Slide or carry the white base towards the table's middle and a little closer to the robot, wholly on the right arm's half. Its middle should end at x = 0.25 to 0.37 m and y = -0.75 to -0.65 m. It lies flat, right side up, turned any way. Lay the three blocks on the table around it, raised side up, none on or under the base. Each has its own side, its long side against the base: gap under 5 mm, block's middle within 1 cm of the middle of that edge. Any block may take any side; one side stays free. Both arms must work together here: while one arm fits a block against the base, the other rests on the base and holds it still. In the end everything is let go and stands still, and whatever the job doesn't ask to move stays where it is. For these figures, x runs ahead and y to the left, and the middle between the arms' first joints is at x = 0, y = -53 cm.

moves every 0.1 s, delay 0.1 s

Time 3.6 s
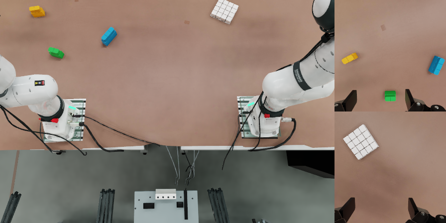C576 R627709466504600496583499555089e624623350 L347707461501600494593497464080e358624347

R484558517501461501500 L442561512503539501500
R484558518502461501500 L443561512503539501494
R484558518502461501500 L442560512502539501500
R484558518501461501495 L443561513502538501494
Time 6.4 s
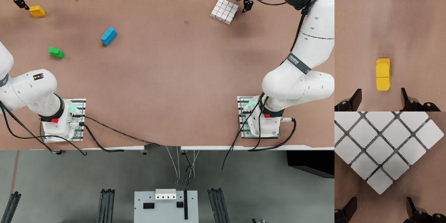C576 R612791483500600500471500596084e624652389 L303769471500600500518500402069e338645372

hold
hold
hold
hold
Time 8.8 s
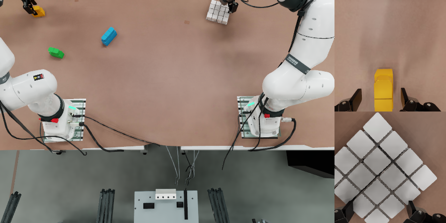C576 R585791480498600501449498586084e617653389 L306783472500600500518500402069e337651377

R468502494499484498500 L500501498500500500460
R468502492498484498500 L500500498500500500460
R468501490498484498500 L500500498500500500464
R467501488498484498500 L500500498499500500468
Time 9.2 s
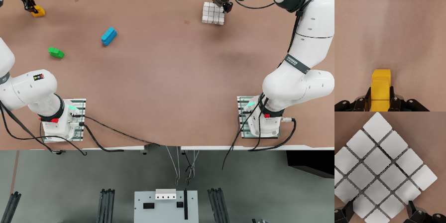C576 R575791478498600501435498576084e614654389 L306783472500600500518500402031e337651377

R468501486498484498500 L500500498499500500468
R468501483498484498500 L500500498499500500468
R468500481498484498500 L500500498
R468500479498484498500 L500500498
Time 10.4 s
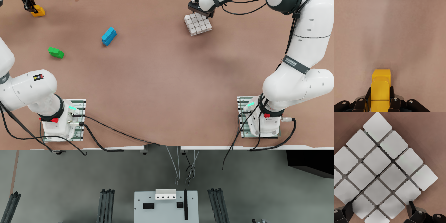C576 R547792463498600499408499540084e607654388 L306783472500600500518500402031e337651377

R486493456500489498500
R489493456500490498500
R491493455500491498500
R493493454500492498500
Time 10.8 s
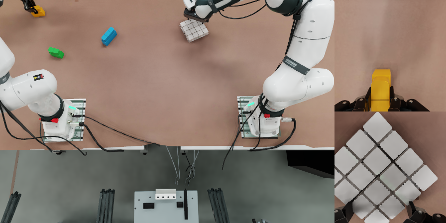C576 R540792453498600499405498530084e605651385 L306783472500600499518499402031e337651377

R494493453501493498500
R496493453501494498500
R498493452501495497500
R499493452500497497500
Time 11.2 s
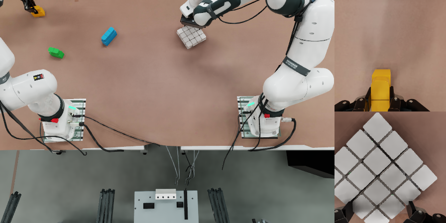C576 R536792443498600499402498522084e603648382 L306783472500600499518499402031e337651377

R501492452
R502492452
R504493452501502498500
R505493451502503498500
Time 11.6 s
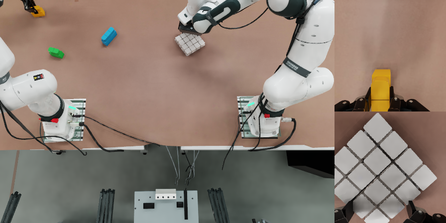C576 R533791432498600498402498519084e602645379 L306783472500600499518499402031e337651377

R506493451502504497500
R507493451501505497500
R508492453501506497500
R509493455501507498500
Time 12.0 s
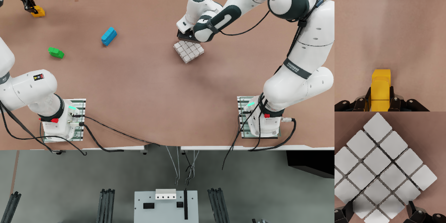C576 R531791420498600498402499519084e601642375 L306783472500600499518499402031e337651377

R511493458502508498500
R511494461502508498500
R512494464502508497500
R512494468502508497500
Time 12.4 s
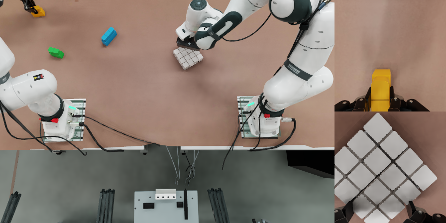C576 R531792411498600498403498524084e600639372 L306783472500600499518499402031e337651377

R512494472502508497500
R512495476502508498500
R513495480502507498500
R513495483502506498500
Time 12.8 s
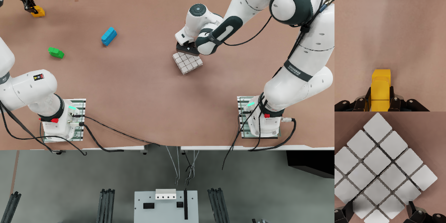C576 R530792404498600497404499527084e599638369 L306783472500600499518499402031e337651377

R513494488502505498500
R513494491502505498500
R513494493502505498500
R513494493502505498500
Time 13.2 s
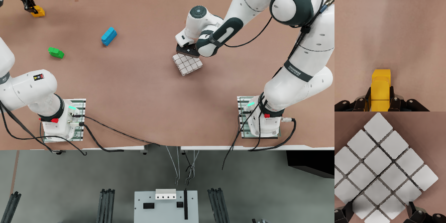C576 R531792403498600497404499528084e599637369 L306783472500600499518499402031e337651377

R512494493502504498500
R512494493502504498500
R511494494502503498500
R508494496502502498500
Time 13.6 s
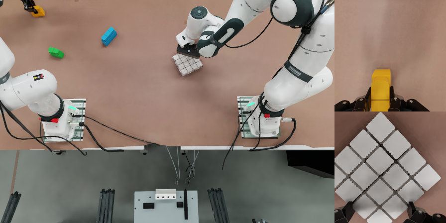C576 R533791402499600498405500531084e599636367 L306783472500600499518500402031e337651377

R504496498
R501498500
hold
R499503502
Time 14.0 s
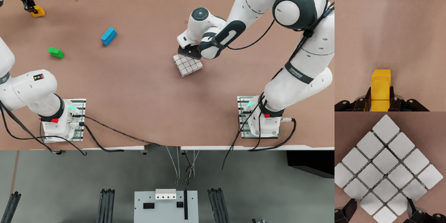C576 R534789401500600500405500532084e599634364 L306783472500600499518500402031e337650377

R499503502
R499503501
R499503501
R498503501
R498503501
R498503501
R498503501
R499491504 L500487500
R501479508 L500473500
R503466509498504501494 L507450498
R507455508495508502494 L514432494
R510458500492517504486 L539435486500498499490
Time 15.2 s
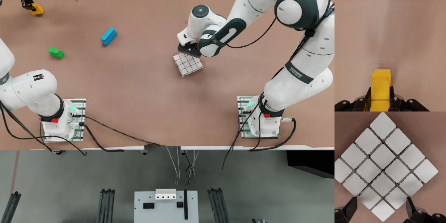C576 R534786404499600498407500536078e601633363 L306774473499600500518500402031e339646374

R514465493489524505492 L562446478
R516475486488529507484 L583470468500497499490
R517483480487531509491 L593489461499497499490
R518487478488532511483 L594501459499497499490
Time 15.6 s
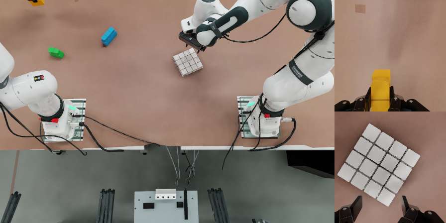C576 R536778403490599487421500561061e607629360 L325759469499600500521500402031e347637366

R518487479489533512491 L591504461500497499490
R517487483490531515484 L587504463501497500490
R516488485490528517493 L585502464501496500490
R513491489489520521489 L584500465501496500490
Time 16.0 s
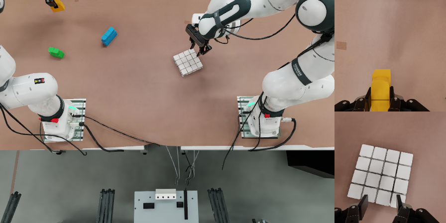C576 R538776398472594479443501582049e611627358 L351761462500600499523499403031e355632361

R510494491489514524495 L584499466502497500490
R504496493488508527492 L583498467502497500490
R497498494487504529500 L583498467502497500490
R491499495487502529494 L582499468502497501490
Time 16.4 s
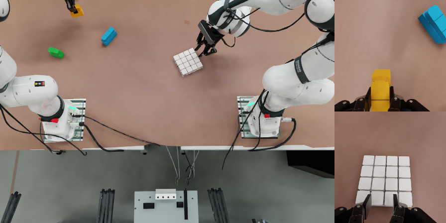C576 R542774396447580472455501589037e620628360 L381761453500600499528498404031e363629356

R486500497488502528500 L582499469502497501490
R483498500491502524500 L582500470502497501490
R483497503493502520500 L581500471502498501490
R485498504496502514500 L580500473502498501490
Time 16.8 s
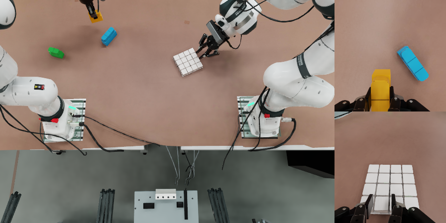C576 R541776394431563464455502589035e629634370 L409761444501600498531498405031e369628353

R488499504499502509500e518516517 L580501474502498501490
R490501504500501505500e514513512 L581502477502498501490
R493502503501501504500 L584503480501498501490
R495504503502500503500 L586504481501497501490
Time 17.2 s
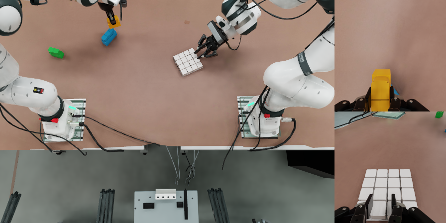C576 R539777394427558463457503590035e634638376 L434760434500600500534500406031e376629353

R496505502503500502500 L587506482
R496506502503499502500 L588507483499497501490
R497506502503499502500e515513510 L589508483
R497505502e516513509 L589508484499497501490
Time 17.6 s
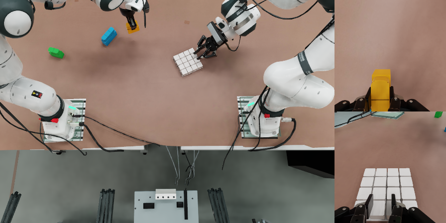C576 R539779394427558463457502590035e635640377 L457759427500600501537501407031e383632355

R496503503 L590508484
R496500503 L591508484499497500490
R496499503 L592507483500497500490
R496498503 L591508484500497501490
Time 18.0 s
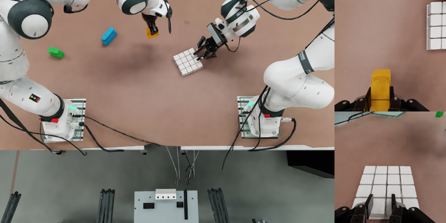C576 R539781394427557463456502590035e638643380 L486760419500600500540500409031e396640360

R496497502e514507502 L591510485500497501490
R497497501e515507502 L581520489
R498498500 L571531493500498501490
R501500498 L550543500
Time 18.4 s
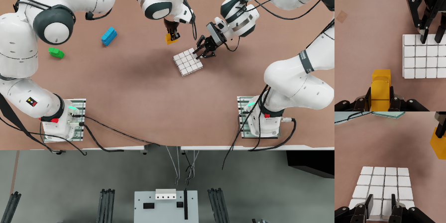C576 R538779396426557464455498589035e640644380 L511762411500600500542500409031e408652362

R502502496 L533551505
R502502495 L518546509
R501501496e505502500 L510538511
R501500497e506501499 L507527512
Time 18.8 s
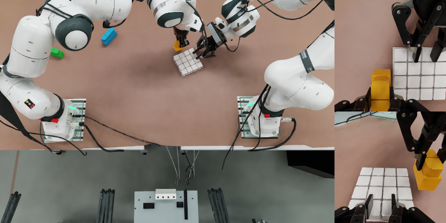C576 R538780395426556464456499590035e643646381 L517775410498600498543499410031e416662364

R501499498 L507520511
L507512509
L506508507
L506505507
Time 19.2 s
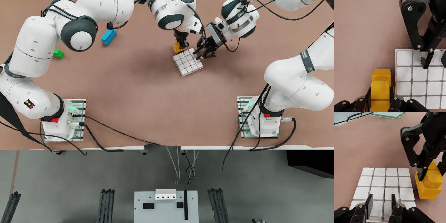C576 R538780395426557464456500590035e643646381 L518779411498600498544499410031e418666365

L506505507
L505505507
L505505507
L504506505
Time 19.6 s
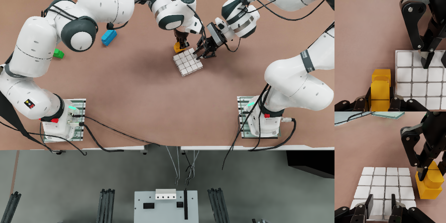C576 R538780395426557464456500590035e644646381 L518779411499600499543500410031e418666365

L504505504
L502503502
hold
hold
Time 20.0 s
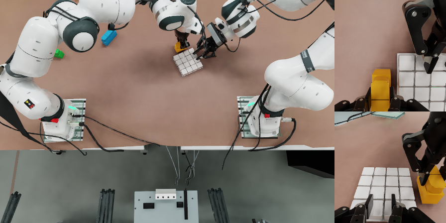C576 R538780394426557464456500590035e644646381 L519780412499600500543500410031e418668365

L500498500
L500498499
hold
L498499499
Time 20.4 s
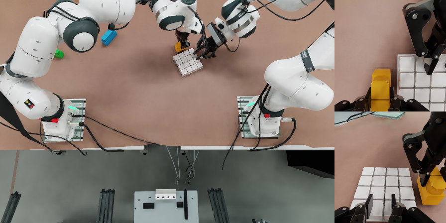C576 R538780395426557464456500590035e644647381 L520780413500600500543500410031e419668365

L498499499
L498499499
L498499499
L498499499
R500504501 L497504499
R500508501 L497509498500499500490
R500511501 L497513498
R500513500 L498515497
R500512500 L499513497
R499511501e506514509 L501509496
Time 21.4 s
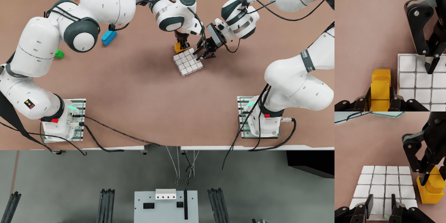C576 R538782394426557464457500590035e645648382 L519782412499600500544500410031e419669366

R499509502e506512508 L502505495
R499506503 L502503494
R499504503 L503502493
R499504503 L503502492
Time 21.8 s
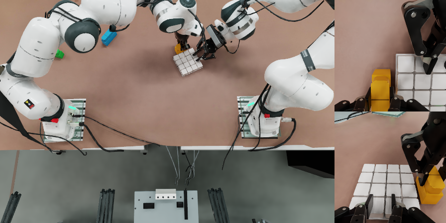C576 R538783394426557464456499590035e646650383 L520783411499600500544500410031e419669365

R499504503 L502502492
R499504503 L502502493
R500504503 L501502495
R500504503e504506503 L500502497
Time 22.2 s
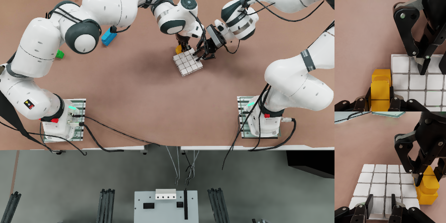C576 R538783394426557464456499590035e646650384 L521783409499600500544501410031e420669365

R500504503e503506503 L499502497
R500504503 L499502497
R500504503 L499502497
R500504502 L499501497
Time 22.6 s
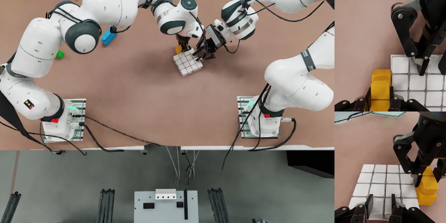C576 R538783394426556463455500590035e647651384 L521783409499600500544501410031e420669365

R501504502 L498501497
R501504501 L498501497
R501504501 L498501497
R501504501 L498501498
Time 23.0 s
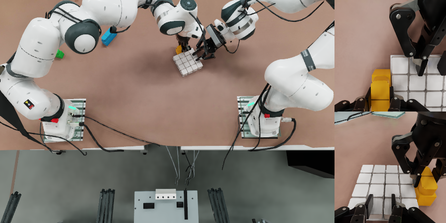C576 R538783394426556463456500590035e647651384 L521783409500600501544501410031e420669365

R501504501 L498501498
R501504501 L498501498
R501504501 L499501498
R501504501 L499501498499500500520
R502504501 L499501498499500500520
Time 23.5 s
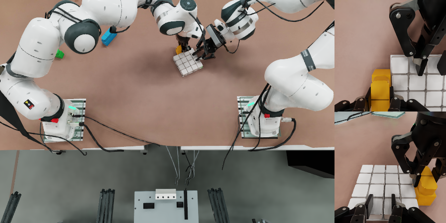C576 R538783394426556464456500590035e647651384 L521783409500600501544501410031e420669365

R502504501 L499501498499500500520
R502504501 L499500499499500500516
R502504501 L503496502
R502504501 L505494504
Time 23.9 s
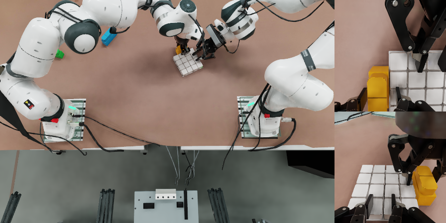C576 R538783394426556464456500590035e647652384 L519785407499600500544501410051e420668364

R502504501 L504494504
R502504501 L504495504
R502504501 L503497503
R502504501 L503499502
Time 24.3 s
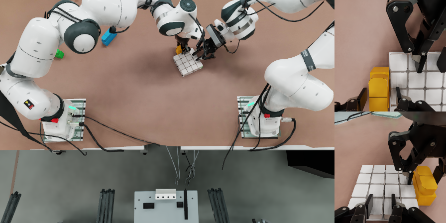C576 R538783394426556464456500590035e647652384 L520784408499600501544501410052e419668364

R502504501
R502504501
R502504501 L497489497
R502504501 L493476496
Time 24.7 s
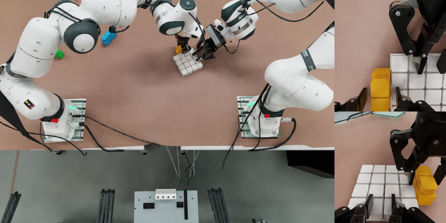C576 R538783394426556464456500590035e647652384 L520783409500600500544500410052e419667364

R502504501 L482457493
R502504501 L469442491500502502500
R502504501 L442447490500505503500
R502504501 L419457490500509503500
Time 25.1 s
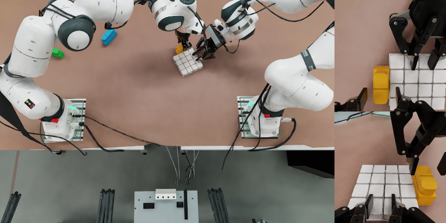C576 R538783394426556464456500590035e647652384 L519771408502600500545499411052e413659364

R502504501 L400476491500512503505
R502504501 L390490493500513502505
R502504501 L386499492501513501506
R502504501 L387501491501513501500
